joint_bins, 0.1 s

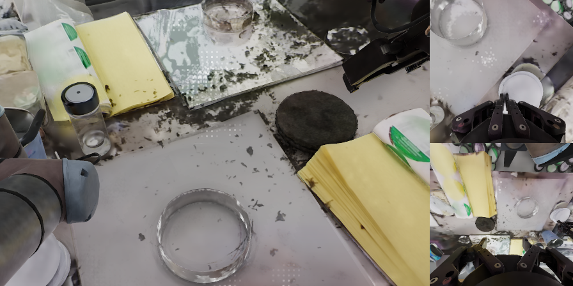R joints 45 -127 110 -95 -69 -42, 374 -330 433, 50 -1 -86, -1 100 -1, 88. L joints 66 -74 107 -123 -90 -64, 552 171 93, -1 1 -100, -65 76 1, 7. Camera 80 16 752, 62 -26 -74, -38 -92 0

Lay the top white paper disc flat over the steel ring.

128 128 128 128 128 128 255 128 128 128 128 128 128 1
